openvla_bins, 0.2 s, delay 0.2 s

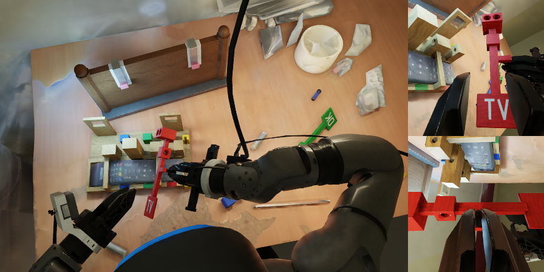R -56 66 557, -76 -3 65, -20 96 -20, 6. L -137 102 544, 58 -67 46, 57 -6 -82, 32. Camera 687, 0 -34 -94

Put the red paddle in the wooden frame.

128 128 128 128 128 128 0 131 128 129 127 133 128 99
